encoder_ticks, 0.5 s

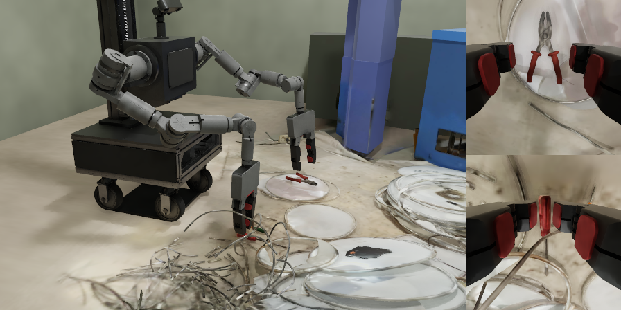R joints 147 -105 29 35 43 -84 51, 450 -191 48, -3 0 -100, 12 99 0, 38. L joints -134 -70 137 -62 -38 80 1, 580 462 120, 13 1 -99, -51 -86 -7, 106. Camera 941 -1677 952, -32 88 -34, 94 34 0
3717,851,2374,2445,2539,1093,2630,38,519,1247,3612,1346,1611,2961,2056,106

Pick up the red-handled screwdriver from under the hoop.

3740,840,2320,2387,2608,1126,2619,46,519,1247,3612,1346,1611,2961,2056,106
